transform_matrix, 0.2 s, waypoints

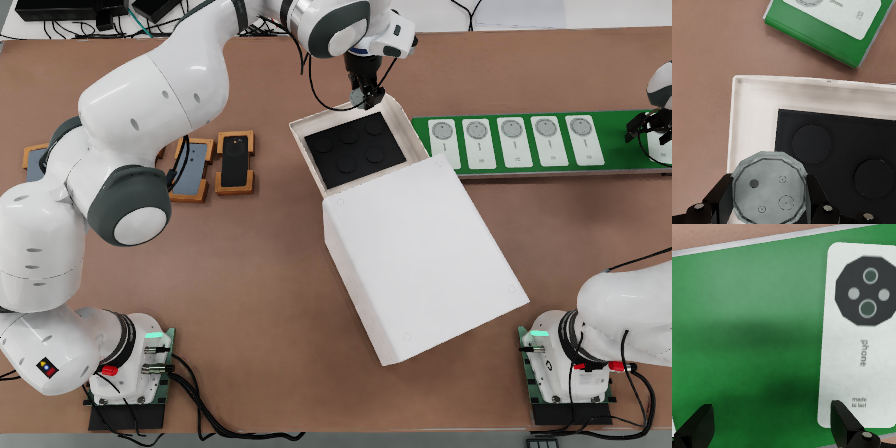R 511 -820 89, 0 -4 -100, -12 -99 4, 84. L 503 -47 307, 5 -4 -100, -89 -46 -2, 53. Camera -76 3 1047, 35 2 -94, -1 -100 -2
right matrix: 0.992 -0.125 0.003 0.511 -0.125 -0.991 -0.039 -0.820 0.008 0.038 -0.999 0.089; gripper: 0.084
left matrix: 0.454 -0.890 0.047 0.503 -0.889 -0.456 -0.043 -0.047 0.059 -0.022 -0.998 0.307; gripper: 0.053

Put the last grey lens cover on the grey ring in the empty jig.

right matrix: 0.986 -0.167 0.001 0.522 -0.167 -0.986 0.000 -0.881 0.001 0.000 -1.000 0.077; gripper: 0.089
left matrix: 0.631 -0.775 0.030 0.542 -0.775 -0.632 -0.028 0.032 0.041 -0.006 -0.999 0.320; gripper: 0.042
